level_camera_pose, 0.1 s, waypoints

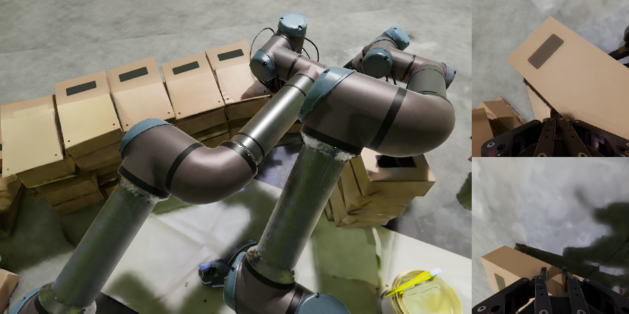R 307 784 825, -52 85 9, 34 30 -89, 30. L 154 765 799, 1 99 12, 87 5 -49, 1. Camera 871, 0 81 58, 100 0 0
R577696456448585509534530411030 L538691450501599512587505451001

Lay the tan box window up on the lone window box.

R578697456448585509534530411030 L537691449501599512587505450000
